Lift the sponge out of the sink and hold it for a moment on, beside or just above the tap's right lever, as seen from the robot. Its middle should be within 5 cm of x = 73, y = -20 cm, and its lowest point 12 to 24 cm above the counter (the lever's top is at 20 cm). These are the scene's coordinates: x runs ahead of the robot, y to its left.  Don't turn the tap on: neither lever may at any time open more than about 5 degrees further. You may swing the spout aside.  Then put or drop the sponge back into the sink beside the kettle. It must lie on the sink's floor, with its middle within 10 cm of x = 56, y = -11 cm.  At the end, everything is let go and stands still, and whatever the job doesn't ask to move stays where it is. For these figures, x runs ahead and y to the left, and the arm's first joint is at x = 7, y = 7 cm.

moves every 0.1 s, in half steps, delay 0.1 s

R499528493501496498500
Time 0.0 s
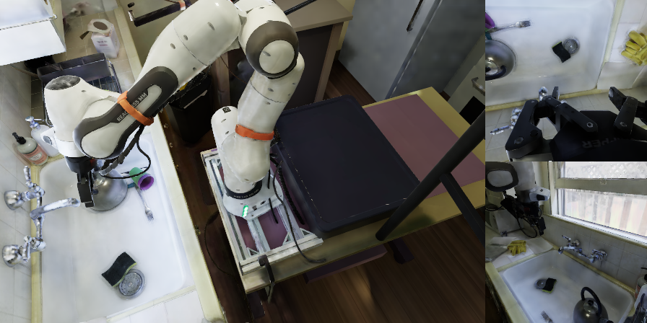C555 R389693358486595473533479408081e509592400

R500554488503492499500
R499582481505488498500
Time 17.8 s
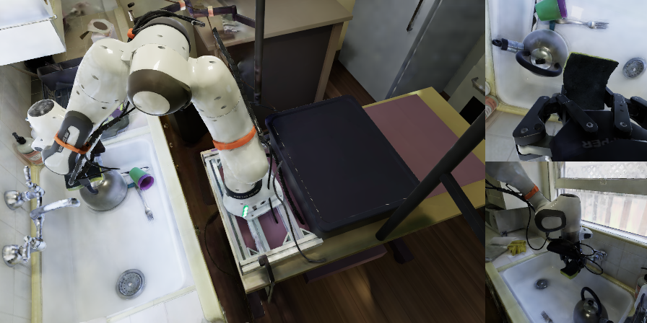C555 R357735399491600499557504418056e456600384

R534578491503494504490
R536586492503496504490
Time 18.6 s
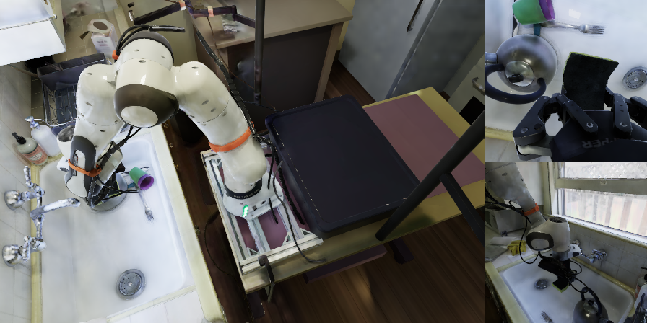C555 R366757395491600498557503418056e446607381

R526580498503496504490
R530588496
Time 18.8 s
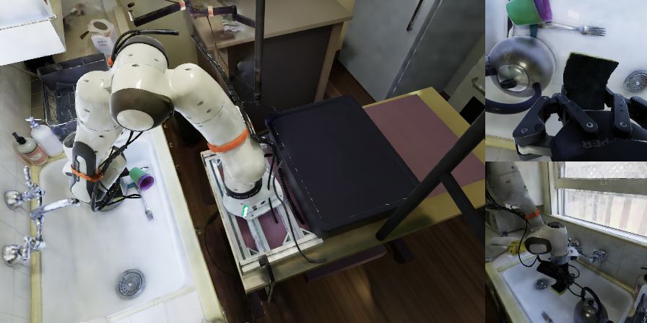C555 R368763394491600498557504418056e443609381

R525572500
R522578501504496502490
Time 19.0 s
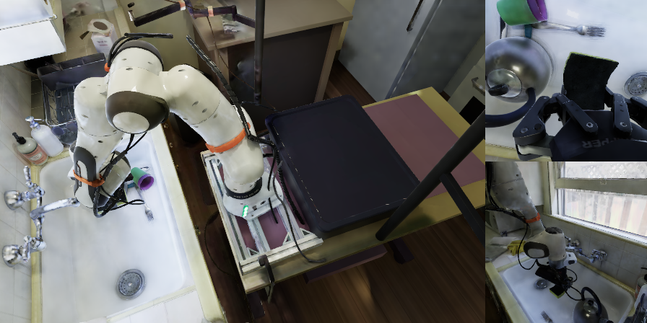C555 R370768393491600498557504418056e440612381

R518580496504496502490
R515590493503496504490
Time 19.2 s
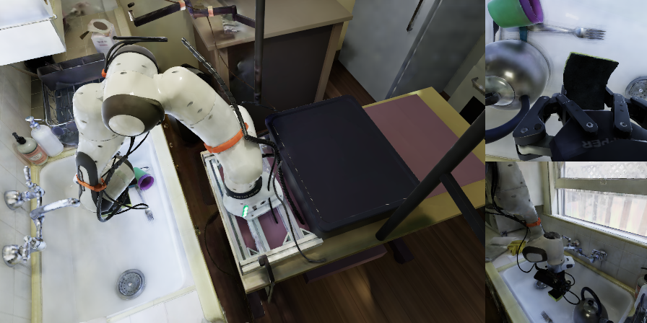C555 R372774392491600498557504418056e437615382

R509574496503496504490
R502580492503496504490
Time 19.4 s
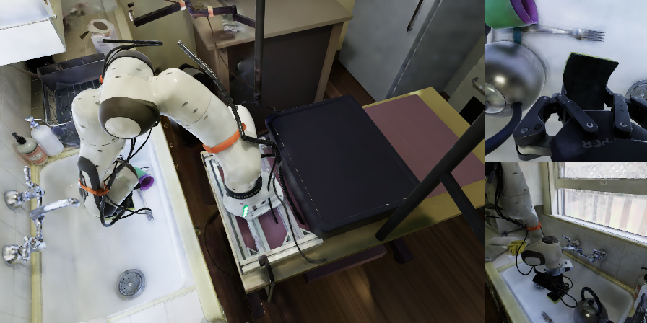C555 R374779391491600498557504418056e433619383

R495586488
R493588485
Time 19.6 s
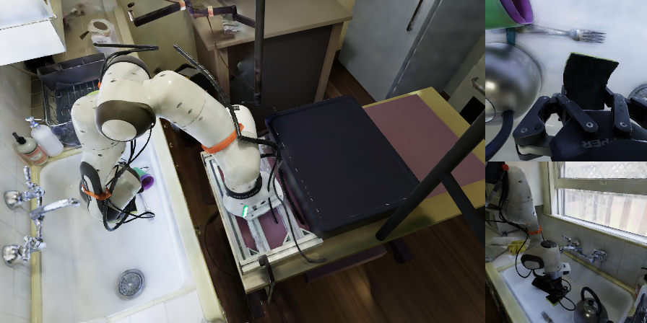C555 R375785390491600498557504418056e430623384

R489594483
R487592486
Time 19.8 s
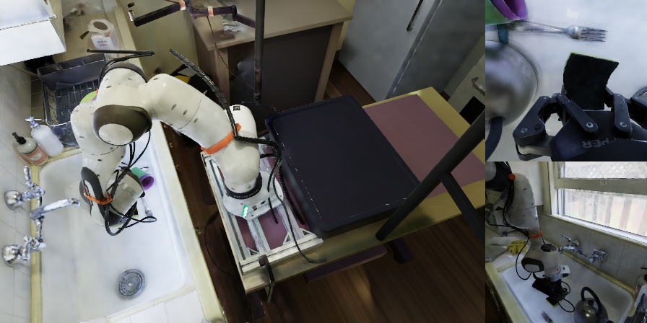C555 R375790388491600498557504418056e427627384

R487582491
R485572494
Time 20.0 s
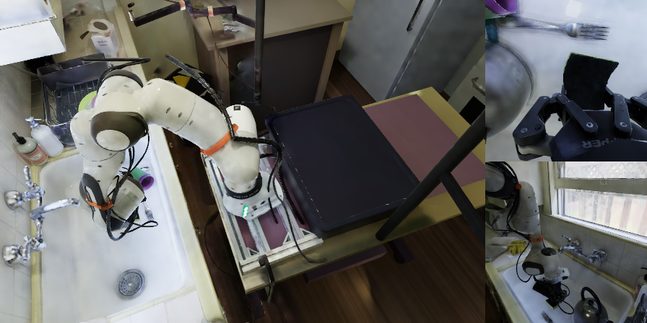C555 R375796386491600498558504418056e424633384

R487560500
R488550500
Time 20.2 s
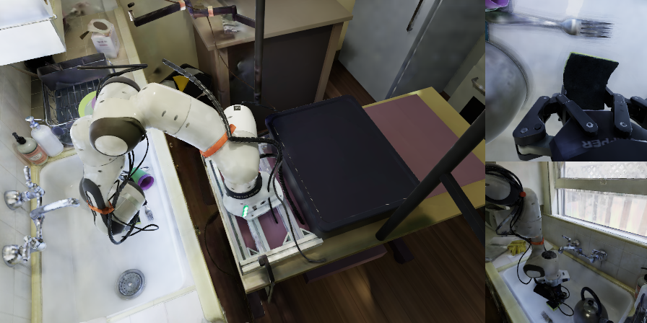C555 R374801385491600499558504418056e421637384

R489542503
R492532502
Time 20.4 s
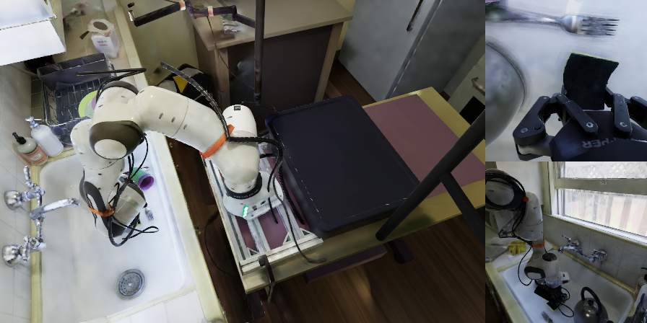C555 R374804385491600499557504418056e420640384

R494528503
R494526503
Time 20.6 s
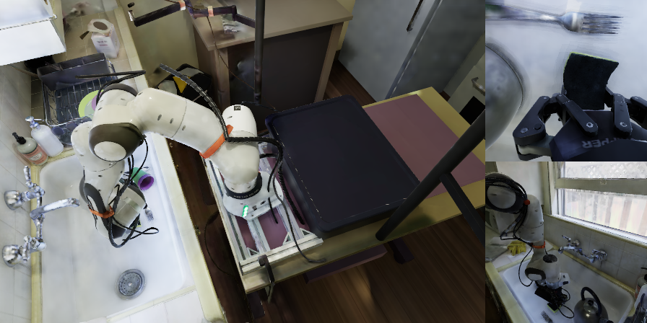C555 R373806385491600499557504418056e419642384

R495526504
R495526504
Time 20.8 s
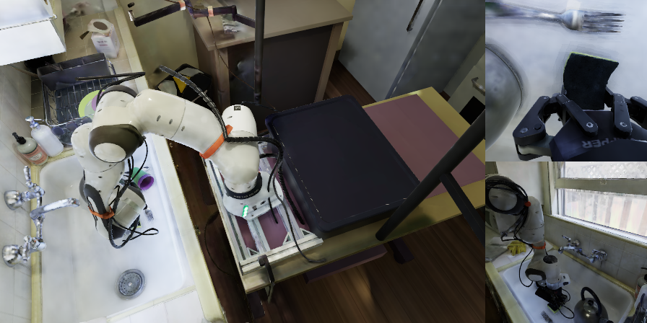C555 R373808385491600499557504418056e419643384

R497524505
R499518506
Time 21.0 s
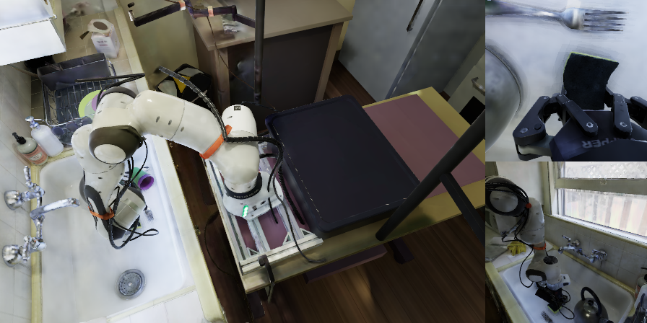C555 R372809385491600499557504418056e418645384

R500514504
R500510504
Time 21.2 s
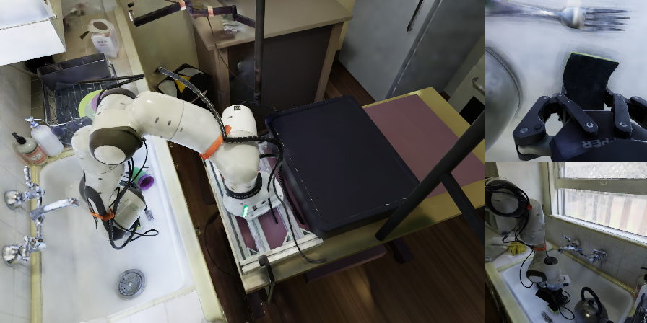C555 R372810385491600499557504418056e418646384

R500508504
R500506504
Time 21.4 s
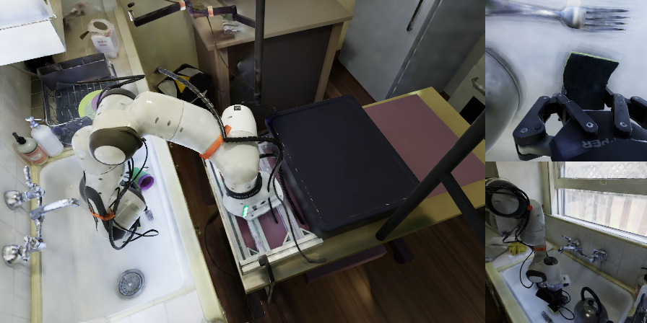C555 R372810385490600499557504418056e418646384

R500506504
R502506505
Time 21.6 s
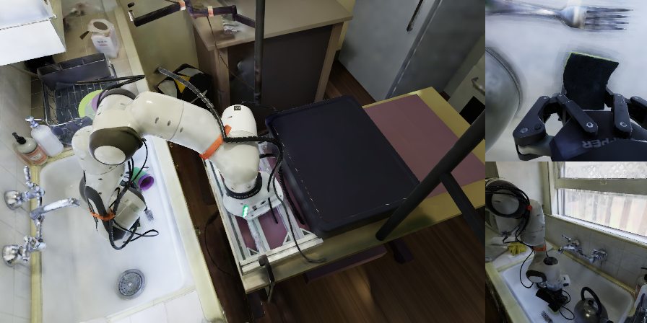C555 R372810385490599499557505418056e418646384

R503506504
R501504503
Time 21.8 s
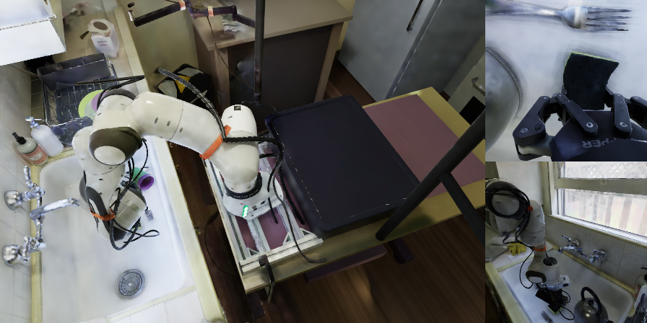C555 R372811385490599499557505418056e418647384

hold
hold
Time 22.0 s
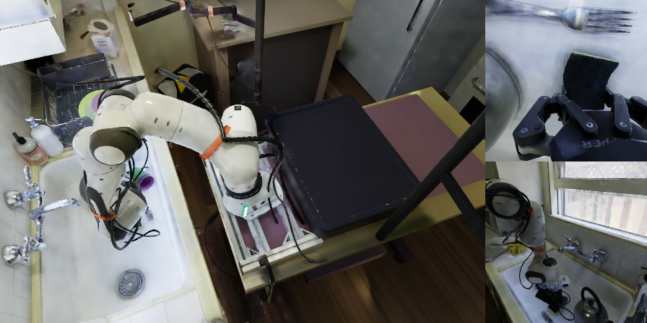C555 R372811386489599499558506419056e417647385

hold
hold
